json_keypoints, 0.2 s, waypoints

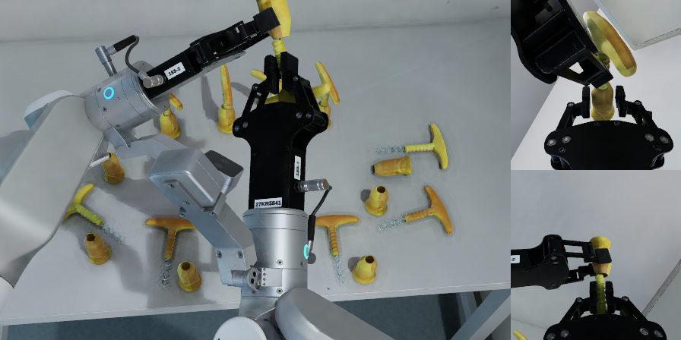R 551 -29 393, 95 -4 32, -23 -78 58, 10. L 588 -17 414, 13 -83 54, 69 -32 -66, 28. Camera 149 1 870, 52 -1 -85, -1 -100 1
{"right": {"points": [437.4, -23.7, 354.8, 554.4, -17.4, 384.8, 547.5, -40.6, 402.0]}, "left": {"points": [572.8, 83.2, 350.0, 604.6, -24.7, 398.3, 571.4, -9.4, 430.1]}}

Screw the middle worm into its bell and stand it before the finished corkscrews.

{"right": {"points": [434.8, -32.0, 361.3, 551.1, -22.0, 390.7, 548.4, -39.3, 400.4]}, "left": {"points": [571.5, 80.7, 350.4, 592.6, -23.0, 407.9, 578.9, -16.6, 421.0]}}
